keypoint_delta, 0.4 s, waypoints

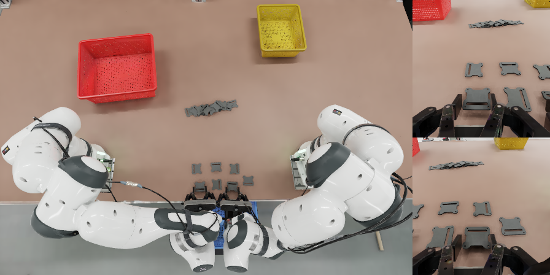R 119 1102 93, 5 61 79, 100 -1 -5, 49. L -29 1100 97, -5 61 79, 100 1 6, 49. Camera 1128, 0 95 30, 100 0 0

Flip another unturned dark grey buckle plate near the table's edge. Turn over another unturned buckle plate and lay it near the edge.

R516433550519560430473561433 L488438547476561431523559435
